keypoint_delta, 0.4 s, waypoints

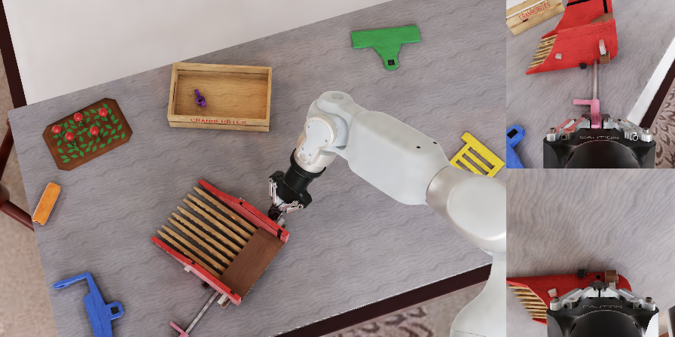R 34 1340 348, -37 84 -40, 74 0 -68, 0. L -149 1361 104, 26 70 66, 79 24 -56, 14. Camera 1458, 0 95 33, 100 0 0

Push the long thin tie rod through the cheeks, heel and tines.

R498501497500498496500498497 L548506523461485532486483515
